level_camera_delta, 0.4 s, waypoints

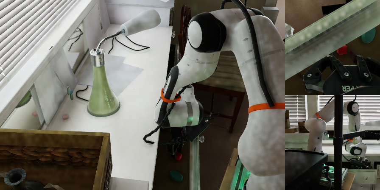R 154 977 811, -3 98 -18, -62 -16 -77, 50. Camera 766, 0 62 78, 100 0 0

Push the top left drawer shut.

R500450500501500499495
